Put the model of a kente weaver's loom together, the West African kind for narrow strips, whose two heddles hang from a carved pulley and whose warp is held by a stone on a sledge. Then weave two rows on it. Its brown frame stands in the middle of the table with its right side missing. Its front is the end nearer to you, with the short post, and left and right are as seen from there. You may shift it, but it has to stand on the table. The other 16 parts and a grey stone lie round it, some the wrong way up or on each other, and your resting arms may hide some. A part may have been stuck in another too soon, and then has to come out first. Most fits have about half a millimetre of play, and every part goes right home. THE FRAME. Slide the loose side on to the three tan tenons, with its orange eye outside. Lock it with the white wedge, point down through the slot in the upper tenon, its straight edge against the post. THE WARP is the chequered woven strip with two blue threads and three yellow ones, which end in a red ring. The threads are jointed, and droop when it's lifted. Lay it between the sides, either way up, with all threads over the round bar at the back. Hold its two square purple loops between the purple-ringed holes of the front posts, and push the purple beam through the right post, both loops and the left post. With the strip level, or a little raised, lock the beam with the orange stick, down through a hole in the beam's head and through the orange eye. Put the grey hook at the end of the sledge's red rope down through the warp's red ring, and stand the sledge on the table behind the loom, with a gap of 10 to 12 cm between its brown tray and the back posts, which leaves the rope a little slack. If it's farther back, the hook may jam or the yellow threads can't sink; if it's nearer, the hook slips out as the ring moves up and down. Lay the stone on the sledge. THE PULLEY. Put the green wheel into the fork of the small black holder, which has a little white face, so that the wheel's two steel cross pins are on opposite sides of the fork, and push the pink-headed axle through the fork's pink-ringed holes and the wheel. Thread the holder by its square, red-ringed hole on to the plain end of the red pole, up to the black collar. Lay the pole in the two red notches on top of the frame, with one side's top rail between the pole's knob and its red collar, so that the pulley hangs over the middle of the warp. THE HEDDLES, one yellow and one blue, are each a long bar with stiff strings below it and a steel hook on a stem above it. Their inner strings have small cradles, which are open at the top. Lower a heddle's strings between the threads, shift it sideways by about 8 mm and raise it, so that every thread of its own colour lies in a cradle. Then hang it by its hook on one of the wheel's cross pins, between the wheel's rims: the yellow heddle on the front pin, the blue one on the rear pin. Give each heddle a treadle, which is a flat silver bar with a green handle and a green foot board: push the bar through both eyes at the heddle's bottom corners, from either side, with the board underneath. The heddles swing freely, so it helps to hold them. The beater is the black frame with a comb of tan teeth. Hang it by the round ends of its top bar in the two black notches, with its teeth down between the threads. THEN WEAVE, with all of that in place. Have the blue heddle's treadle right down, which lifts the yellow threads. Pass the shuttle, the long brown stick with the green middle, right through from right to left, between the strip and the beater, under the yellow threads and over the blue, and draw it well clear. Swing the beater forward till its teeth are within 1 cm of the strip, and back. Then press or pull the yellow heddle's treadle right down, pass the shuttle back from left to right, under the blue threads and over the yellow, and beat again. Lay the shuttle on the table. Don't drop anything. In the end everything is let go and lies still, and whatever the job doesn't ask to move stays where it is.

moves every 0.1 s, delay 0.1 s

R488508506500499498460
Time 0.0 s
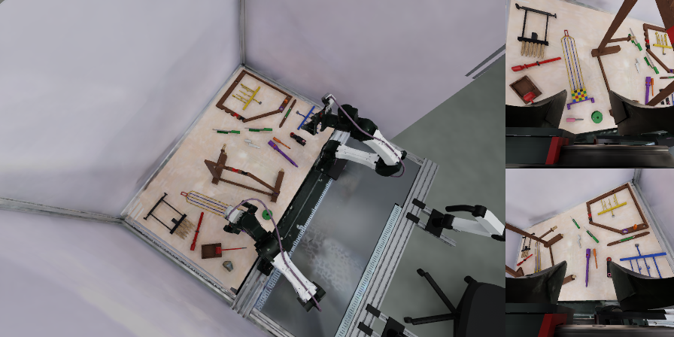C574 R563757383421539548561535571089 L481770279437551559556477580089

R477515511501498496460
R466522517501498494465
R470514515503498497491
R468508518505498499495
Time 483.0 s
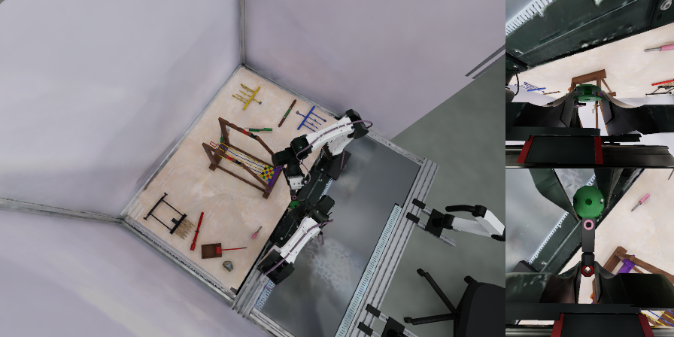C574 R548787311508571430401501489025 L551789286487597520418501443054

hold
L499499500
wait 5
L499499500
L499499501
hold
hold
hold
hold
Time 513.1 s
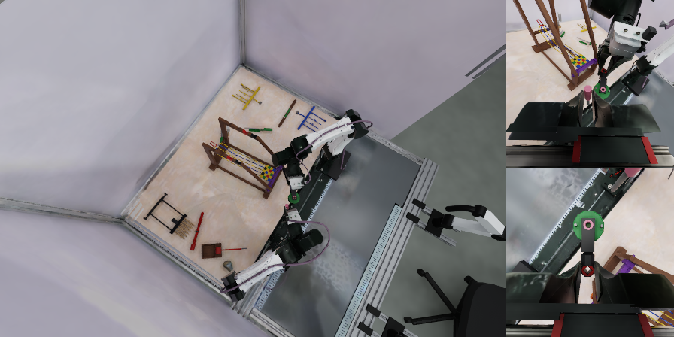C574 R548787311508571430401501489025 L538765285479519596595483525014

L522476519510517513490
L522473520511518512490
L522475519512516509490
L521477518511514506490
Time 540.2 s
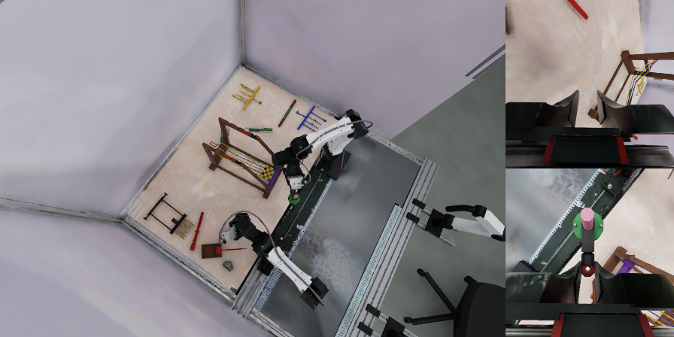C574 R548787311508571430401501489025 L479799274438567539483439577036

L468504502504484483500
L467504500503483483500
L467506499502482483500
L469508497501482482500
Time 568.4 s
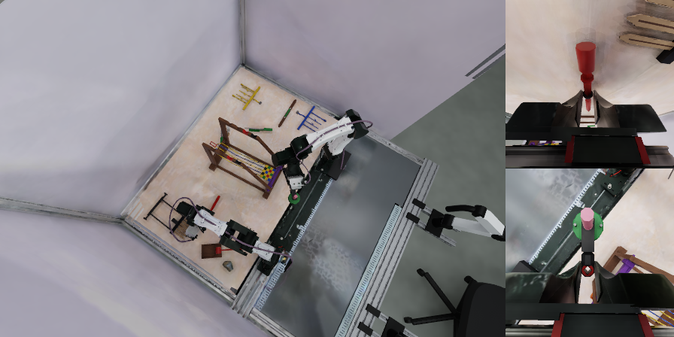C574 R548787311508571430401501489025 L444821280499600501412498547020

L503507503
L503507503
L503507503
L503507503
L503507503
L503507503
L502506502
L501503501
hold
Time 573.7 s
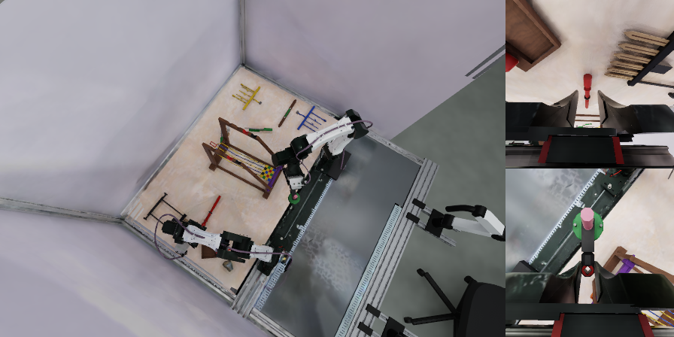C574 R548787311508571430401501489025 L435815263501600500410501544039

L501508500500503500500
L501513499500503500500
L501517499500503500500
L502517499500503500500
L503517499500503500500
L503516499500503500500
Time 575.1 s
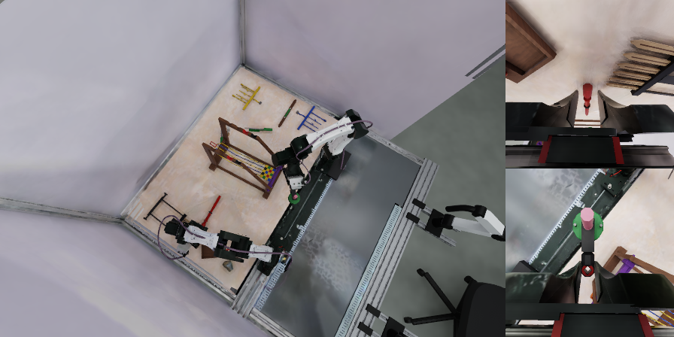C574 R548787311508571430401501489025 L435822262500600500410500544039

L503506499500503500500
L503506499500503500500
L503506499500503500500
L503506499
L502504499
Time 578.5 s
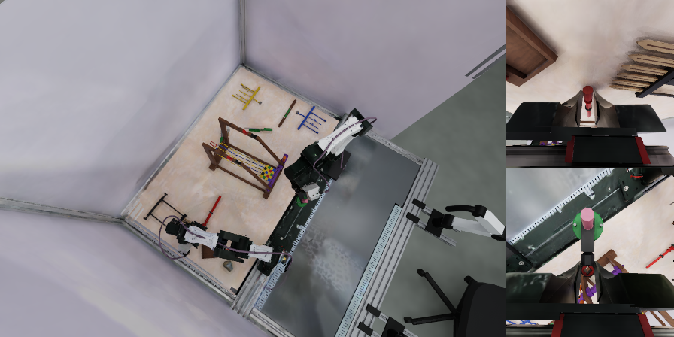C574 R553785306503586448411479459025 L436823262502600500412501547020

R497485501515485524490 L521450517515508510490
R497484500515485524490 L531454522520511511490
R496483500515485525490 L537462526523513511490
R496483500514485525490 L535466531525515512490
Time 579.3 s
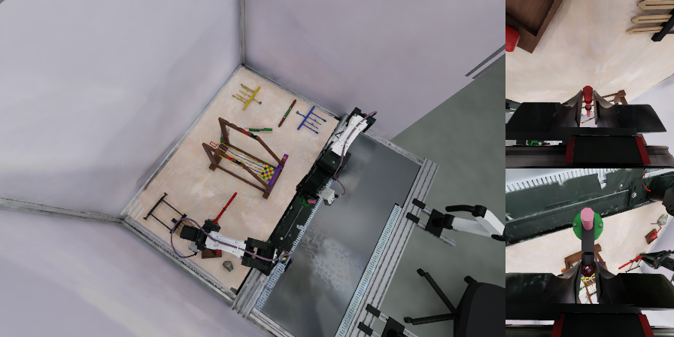C574 R557781304486593467436466431025 L452808267492597524420479556020

R496487501511490518490 L522471528521512511490
R495486502511490520490 L521468532523513513490
R495486502509492518490 L519474527520511511490
R497486501510490519490 L524470529522512511490
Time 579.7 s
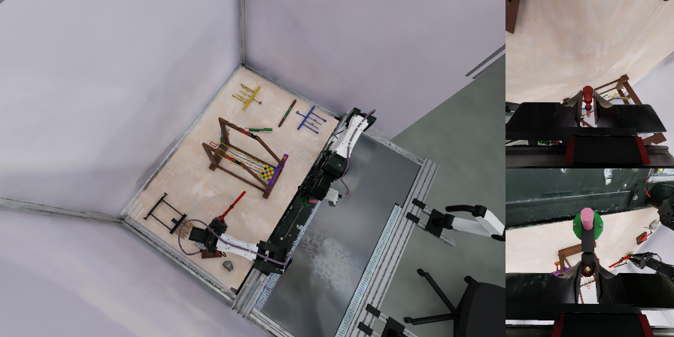C574 R558779302476594474451465420025 L462804272487590541428463559020

R496486502512490520490 L524467531524513513490
R496489503510492518490 L520473527520511511490
R497489503512490519490 L524469528522513511490
R495489504513490520490 L524466530524514512490
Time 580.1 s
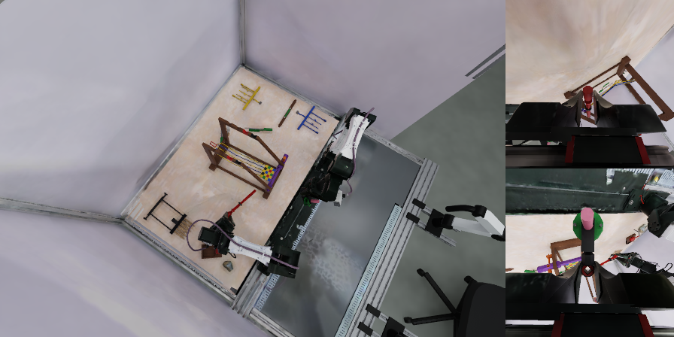C574 R560777300468592477465466413025 L469799277485582554436450558020

R495490504511492518490 L520472525521512510490
R496489503511490519490 L526469527522513511490
R496488503513490521490 L527466528524514512490
R496488503510491519490 L523471525521512510490
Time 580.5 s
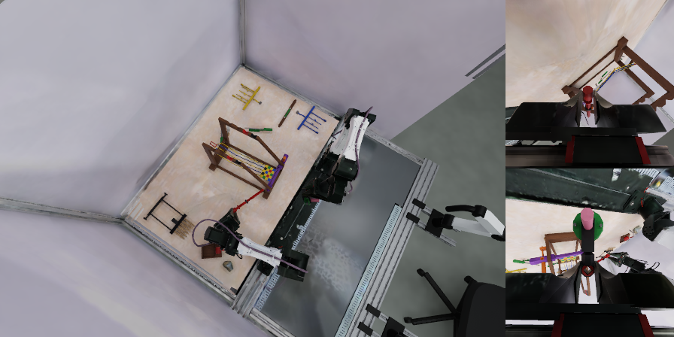C574 R561776300459589481478470407025 L476795281484573567445437555020

R496486501511490520490 L527467526523513510490
R495485502512490522490 L528464527525513510490
R494485502509492520490 L524469523521511508490
R494487503507495516490 L527465524523512509490
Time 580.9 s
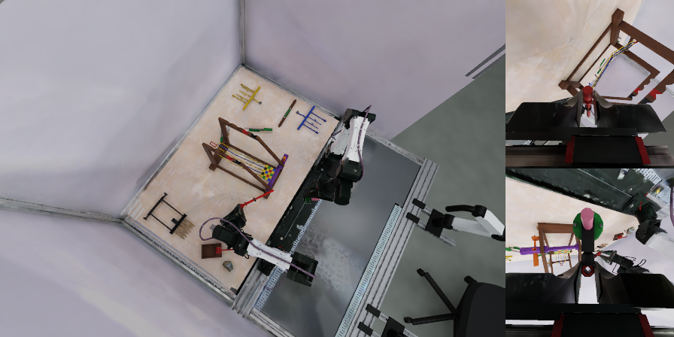C574 R562775299451585484492477403025 L485792286486561578457425550020

R491488504503499512490 L528462526525513510490
R491489503502500510490 L525468522521512507490
R492490503501500509490 L526465521522512507490
R493490503501500509490 L522464520521511508490
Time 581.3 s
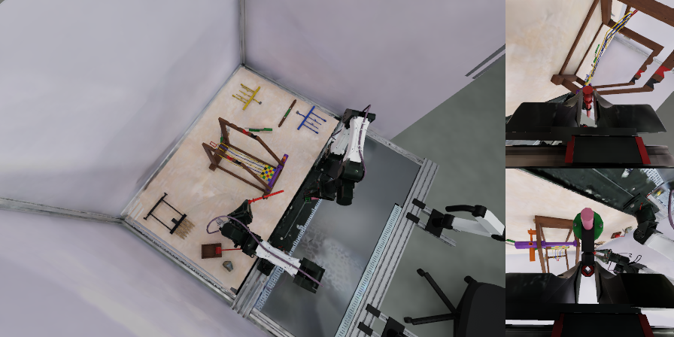C574 R562774299447584485497480402025 L492788291489547587467415542020

R493490503501501509490 L525467519521511508490
R493491503501501508490 L521469516518510506490
R493491503501501508490 L516469513516508506490
R493491502501501508490 L514471512515508505490
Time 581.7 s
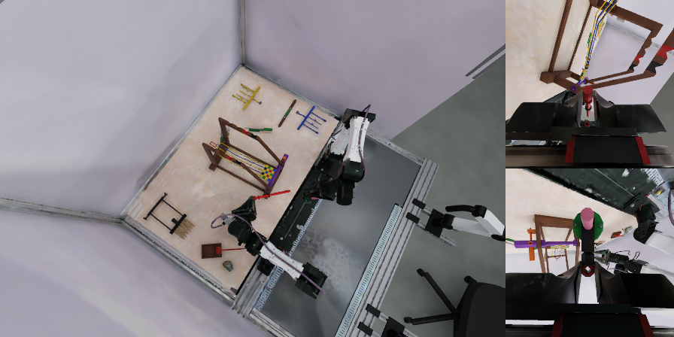C574 R562774299447583485497480402025 L498784295493536593474409533020

R493491502501501508490 L516473511514508505490
R493491502501501508490 L516475510513508505490
R493491502501501508490 L514476509513507505490
R493491502501501508490 L514476508512507505490
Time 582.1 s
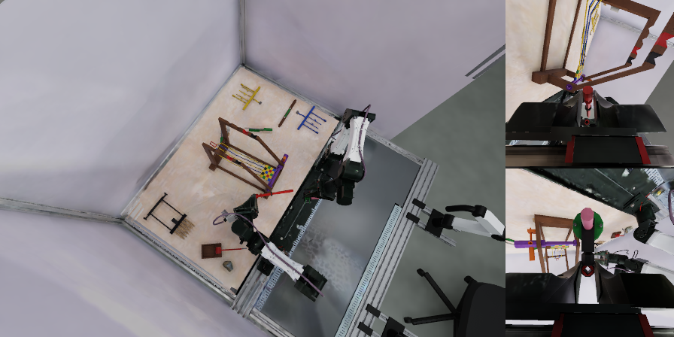C574 R562774299447583485497480402025 L501782298496529596478407528020

R494492502500501507490 L513477507512506504490
R495494501500500506490 L513476507511506504490
R497496501500500504490 L510478506510505504490
R498497501500500503490 L508480505509504504490
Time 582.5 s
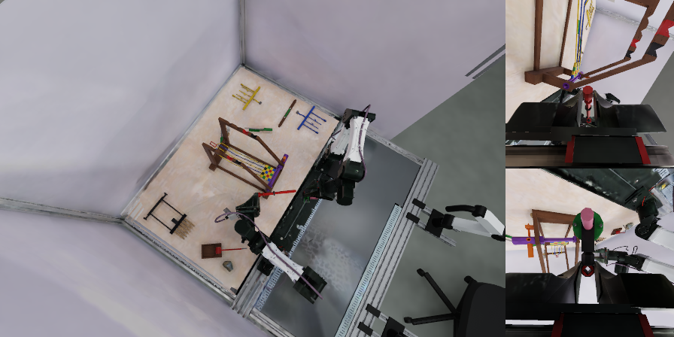C574 R561773299443581486497481402025 L504780299499524597480405524020

R499497501 L505482503507503503490
R499498501 L504484503506503502490
R499498501 L504484503506503502490
R499498501 L504484503506503502490
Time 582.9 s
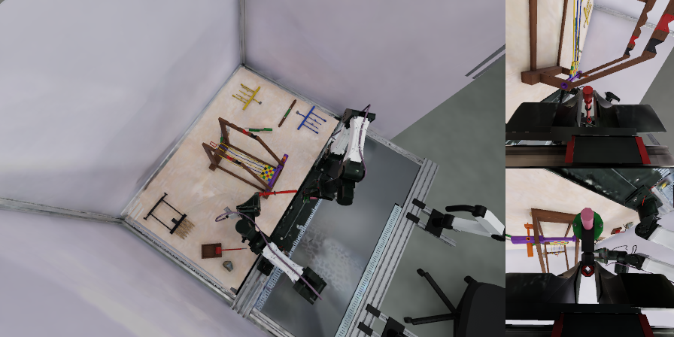C574 R561772299443581486497481402025 L504779299499523597481404522020

R499498501 L504484502506503502490
R499498501 L504484502506503502490
R499498501 L504485502506503502490
R499498501 L504485502506503502490
R499499501 L504485502506503502490
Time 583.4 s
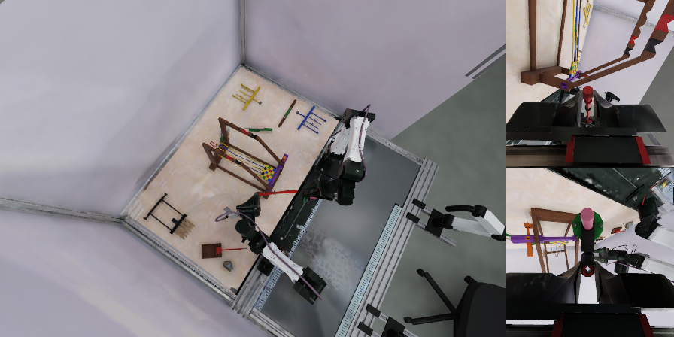C574 R561772299442580486498481402025 L504779300499522597481404522020

L505485502506503502490
L505486502505503502490
L505487502505503502490
L505488502504503502490
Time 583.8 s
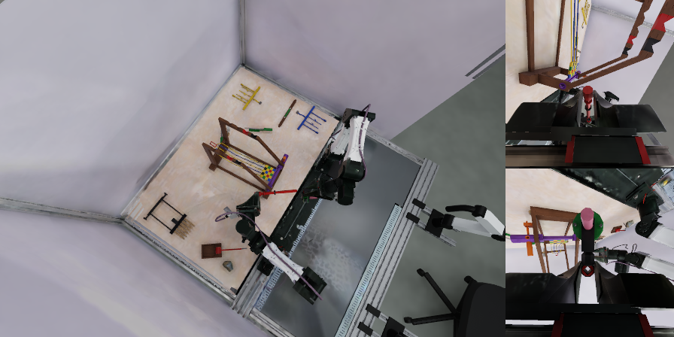C574 R560772300441580486498481402025 L504778300499521598482404521020

L505489502504503502490
L505489502504503502490
L504489502504503502490
L504489501504503502490
L504489501504503502490
L504489501504503502490
L504489501504503502490
L504489501504503502490
L504490501504503501490
L503491501503502501490
L502493501
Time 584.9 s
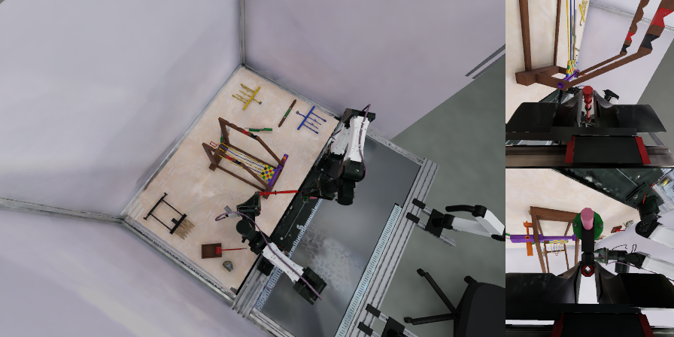C574 R560772300441580486498481402025 L505777300500519598483403519020

L501495501
L501496501
L501496501
L501496501
L501496501
L501497501
L500497501
L500497501
L500497501
L500497501
L500497501
L500497501
L500497501
L500497501
L499497501
L499497501
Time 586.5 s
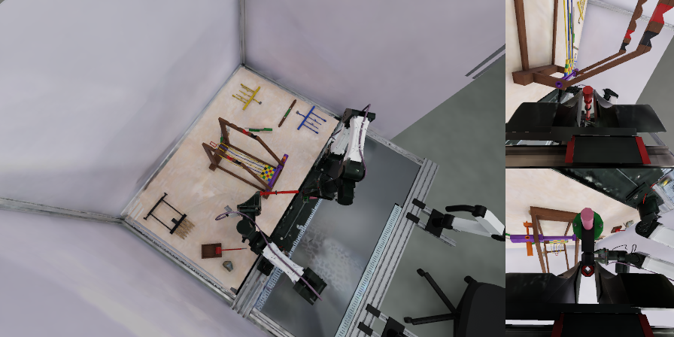C574 R560772300441580486498481402025 L505776300502518598483403518020

L499497501
L499498501
L499497501
L498498500
L498498500
L498498500
L498498500
L498498500
L498498500
L498498500
L499498500
L499498501
L502497501
L504497502501500501490
L505496502501500502490
L506496503
L504498503
L504499503500498501490
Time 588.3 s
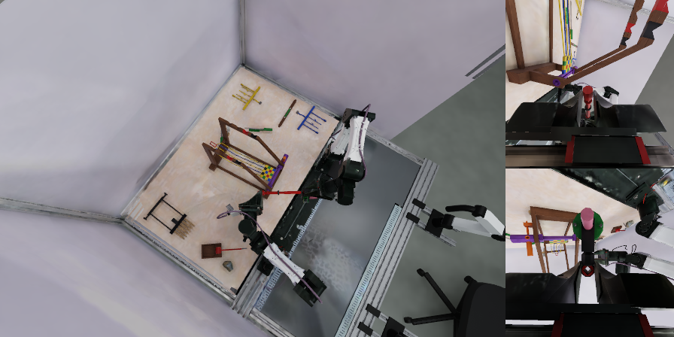C574 R560772300441580486498481402025 L508774301504516599485403517020

L501501502
L498502501
L496503500498497500490
L496504500498497500490
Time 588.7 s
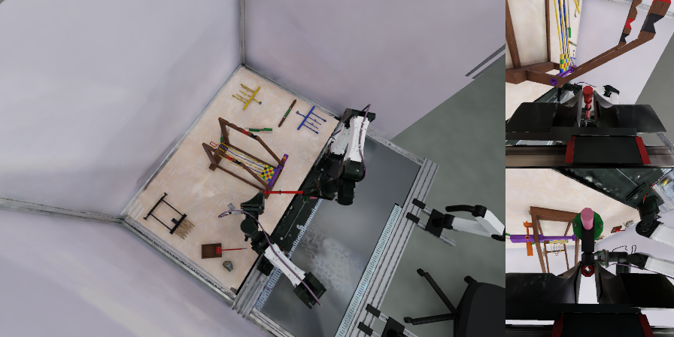C574 R560772300441580486498481402025 L510773301505515599487402516020

L496504500498497500490
L496504500498497500490
L497504500498497499490
L497504500498498499490
L497504500
L498504500
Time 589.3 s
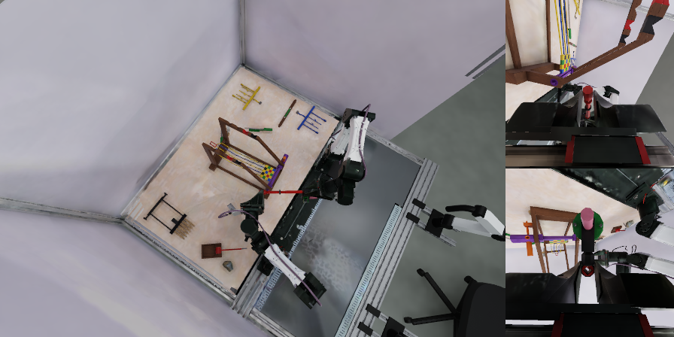C574 R560772300441580486498481402025 L509773301504516599487402516020

L498503500
L499502500
L499502500
L499502500
L499502500
L498502500
L498502500
L498503500
L499502500
L499502500
L498502500
L498503500
L498502500
L499502500
L499502500
L499502500
L498502500
L498502500
L498502500
L499502500
L499502500
L499502500
L498502500
L498502500
L498502500
L499502500
L499502500
L499502500
L498502500
L498502500
L498502500
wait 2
L499502501
L499504502
L499504502
L499503502
L499503501
L499502501
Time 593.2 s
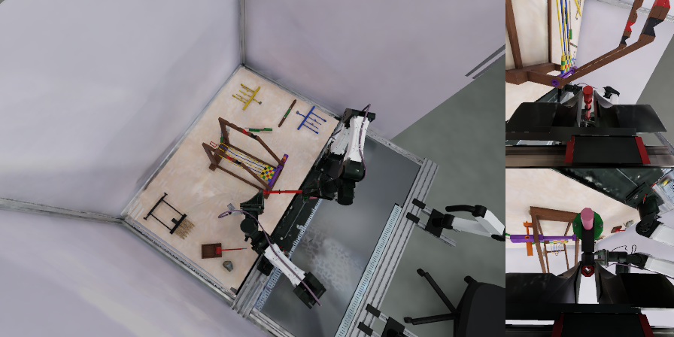C574 R560772300441580486498481402025 L509774301503516599486402517020

L499502501
L499502501
L499502501
hold
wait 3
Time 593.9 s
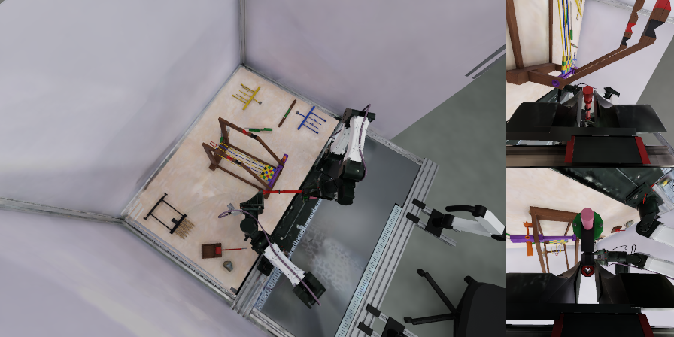C574 R560772300441580486498481402025 L509775301503517599486403517020

hold
hold
hold
hold
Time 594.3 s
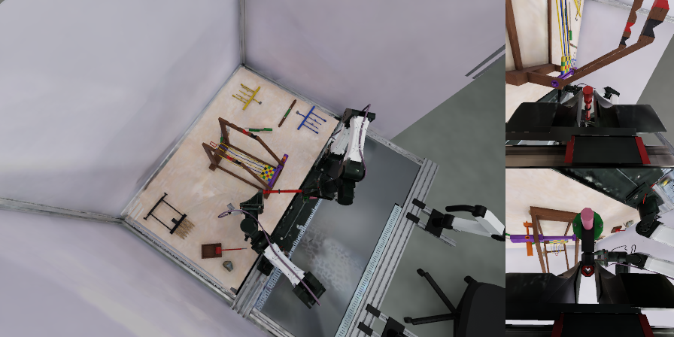C574 R560772300441580486498481402025 L509774302503516599486402516020

L501502499
L501502499
L501502499
L501502499
L501502499
L501502500
L501502500
L500503500
L500502499
L500502499
hold
L500503499
L500503500
L500503500
L500503500
L500502499
L500502499
L500502499
L500503500
L500503500
L500502499
L500502498
L501502498
L500504498
L501504498
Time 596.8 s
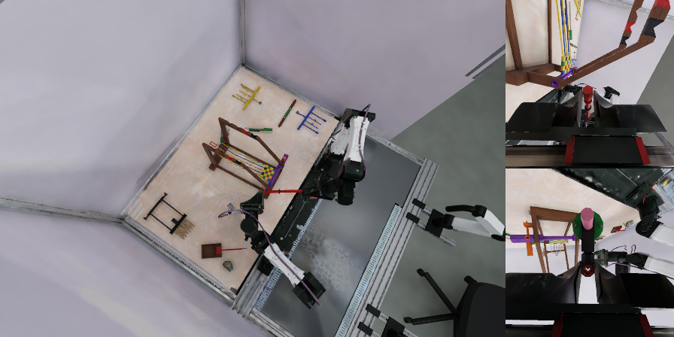C574 R560772300441580486498481402025 L509774302503516599486402517020

L500503499
L501502499
L501502499
L500502499
L500502499
L500502499
L500502499
L500502499
L500502499
L500502499
L500502499
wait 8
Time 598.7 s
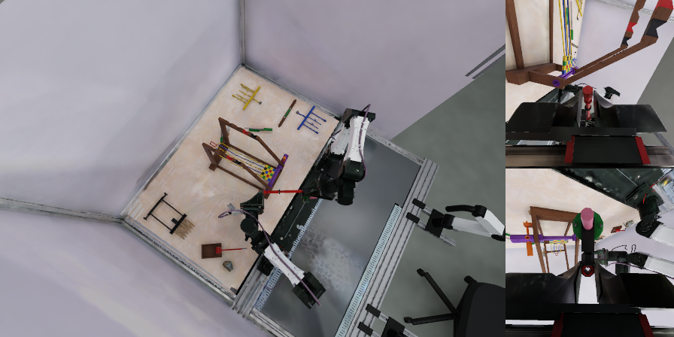C574 R560772300441580486498481402025 L509775301503517598486403517020

hold
hold
L501499499
L500498499
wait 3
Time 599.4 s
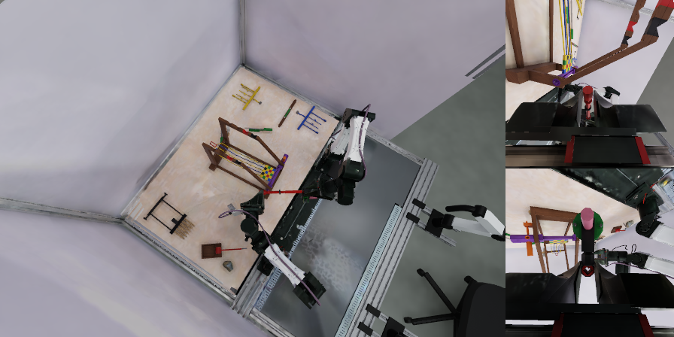C574 R560772300441580486498481402025 L509775301503517598485403517020

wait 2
L500499501
L500498501
L500498501
L500498501
L500498501
L500498501
L500498501
L500498501
L500498501
L500498501
L500498501
L500498501
L500498501
L499498501
L499498501
L499498501
L499498501
L499498501
L499498501
L499498501
L499498501
L499498501
L499498501
L499498501
L499498501
L499498501
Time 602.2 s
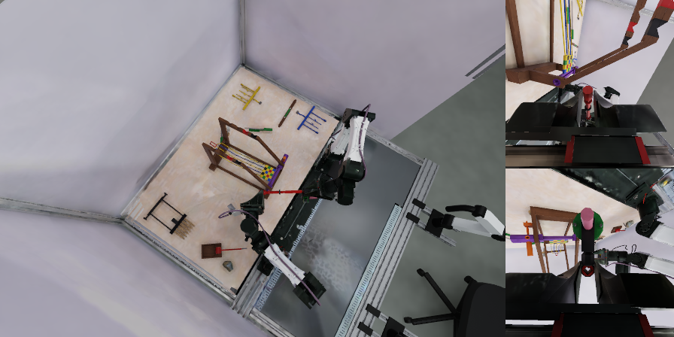C574 R560772300441580486498481402025 L509775301503517598485403518020

L499498501
L501497500
L502496500
L502496500
L501497500
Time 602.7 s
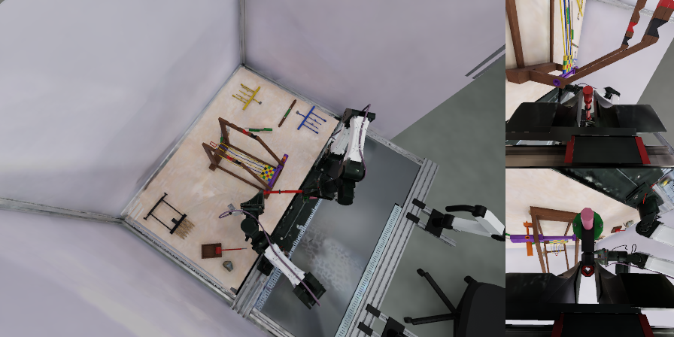C574 R560772300441580486498481402025 L509775301503517598486403518020

hold
hold
hold
L502498500
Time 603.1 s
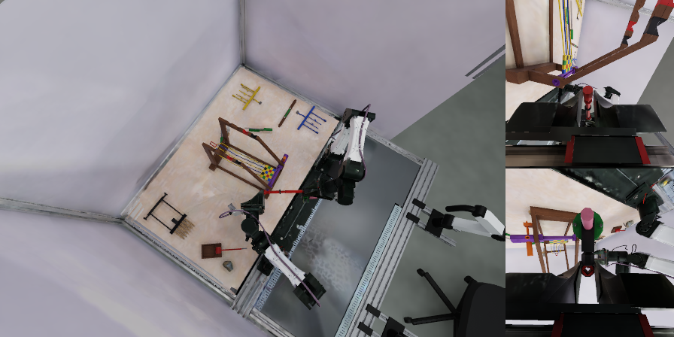C574 R560772300441580486498481402025 L509775301503517598486403517020

L503498500
L503497501
L501498501
hold
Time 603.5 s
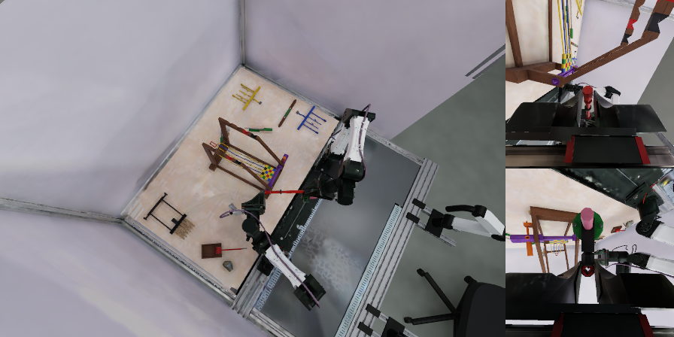C574 R560772300441580486498481402025 L511775301503517598487402517020

hold
hold
hold
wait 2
L501499500
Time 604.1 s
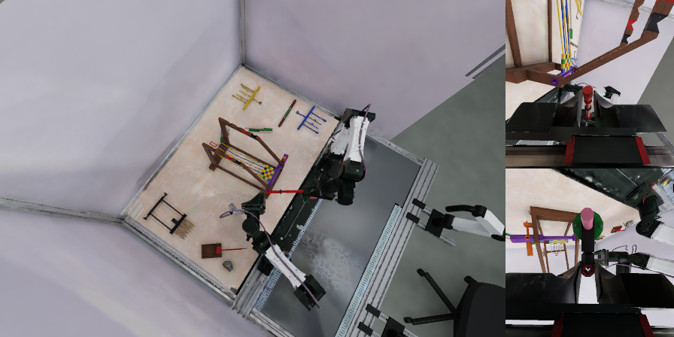C574 R560772300441580486498481402025 L510774301503517599487402517020

L503500500
L503500500
L502501500
hold
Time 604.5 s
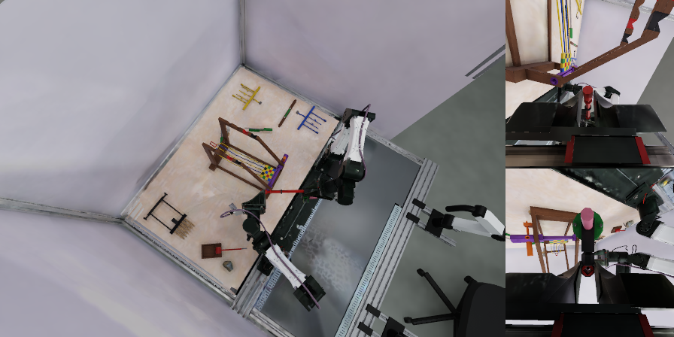C574 R560772300441580486498481402025 L511774302503517599486402517020

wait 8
L503501499
L505501499
L505501500
L503502500
